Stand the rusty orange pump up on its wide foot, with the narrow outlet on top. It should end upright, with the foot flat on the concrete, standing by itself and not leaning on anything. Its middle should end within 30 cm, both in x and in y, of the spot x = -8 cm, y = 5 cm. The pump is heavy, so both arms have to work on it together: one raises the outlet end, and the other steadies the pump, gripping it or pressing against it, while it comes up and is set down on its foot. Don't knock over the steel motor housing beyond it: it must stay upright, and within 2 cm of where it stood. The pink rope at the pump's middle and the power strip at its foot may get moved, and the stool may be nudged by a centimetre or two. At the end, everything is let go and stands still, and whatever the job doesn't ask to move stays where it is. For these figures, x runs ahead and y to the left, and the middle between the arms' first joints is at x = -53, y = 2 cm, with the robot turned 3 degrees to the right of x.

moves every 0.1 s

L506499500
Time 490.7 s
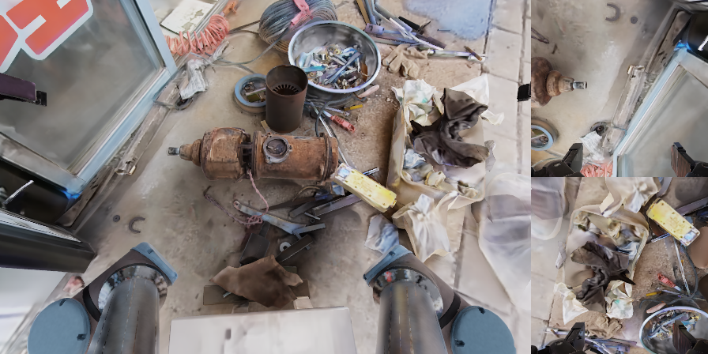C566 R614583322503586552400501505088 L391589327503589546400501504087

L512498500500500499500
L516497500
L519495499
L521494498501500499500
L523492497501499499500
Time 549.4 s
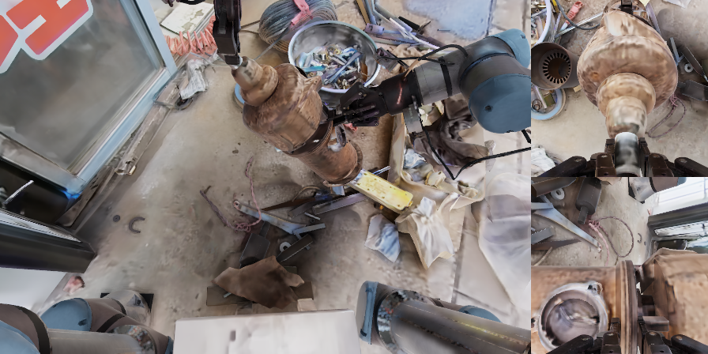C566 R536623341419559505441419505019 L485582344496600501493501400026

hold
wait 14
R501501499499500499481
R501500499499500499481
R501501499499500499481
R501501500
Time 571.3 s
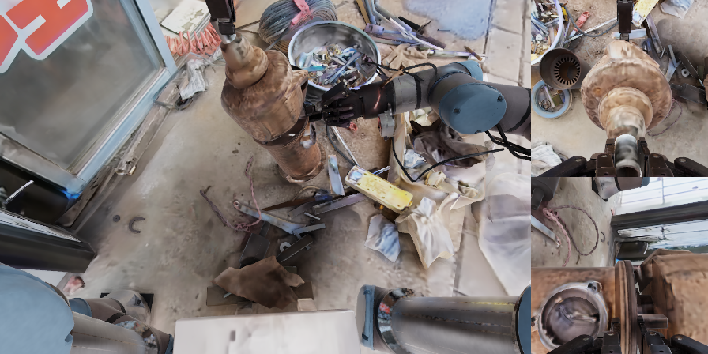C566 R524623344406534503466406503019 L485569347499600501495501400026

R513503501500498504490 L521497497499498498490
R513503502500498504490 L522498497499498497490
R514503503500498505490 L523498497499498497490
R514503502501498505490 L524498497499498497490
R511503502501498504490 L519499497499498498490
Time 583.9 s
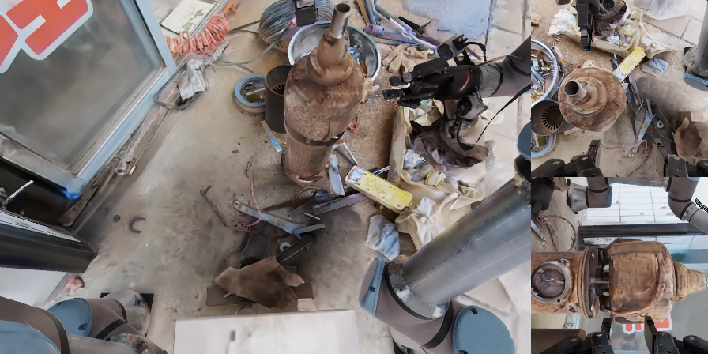C566 R569613355400504496496400501036 L511549325519598502503501400055

L497501498
R500501502 L497501499
R500501502 L498501499
R500501502 L498501500
R500500500 L500500500
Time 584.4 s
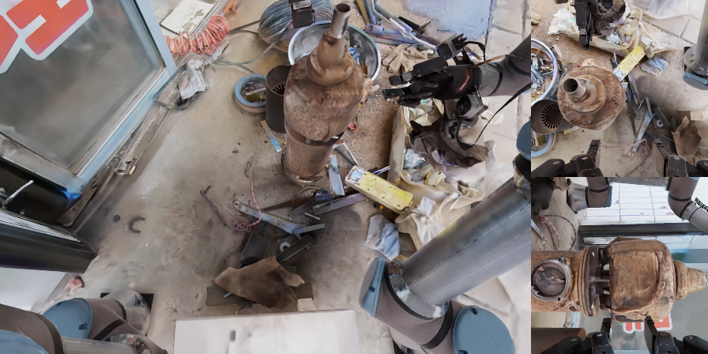C566 R569613356400504496496400501036 L510549324519598502503501400055

hold
hold
hold
hold
hold
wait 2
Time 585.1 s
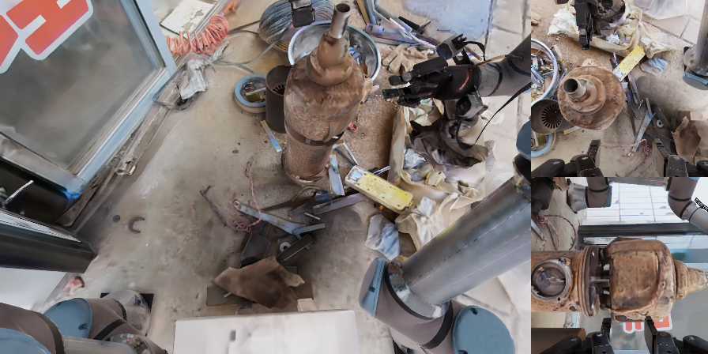C566 R569613356400504496496400501036 L510549324519598501503501400055

hold
hold
hold
hold
hold
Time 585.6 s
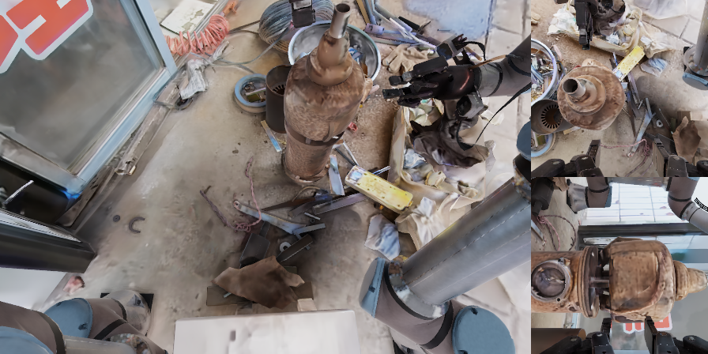C566 R569613356400504496496400501036 L510549324519598501503501400055

hold
hold
hold
hold
hold
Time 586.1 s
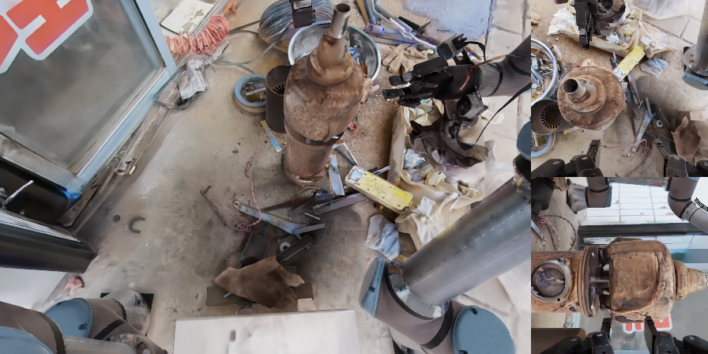C566 R569613356400504496496400501036 L510549324519598501503501400055

done
